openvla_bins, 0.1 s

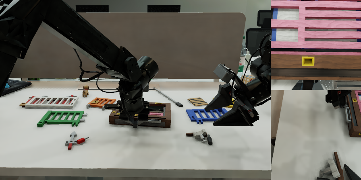R 198 65 581, -82 52 24, 8 -31 95, 90. L 1 101 709, 7 64 77, 99 4 -13, 14. Camera 343, 0 -95 -32

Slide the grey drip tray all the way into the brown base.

128 128 128 128 128 128 255 127 125 123 128 128 128 74
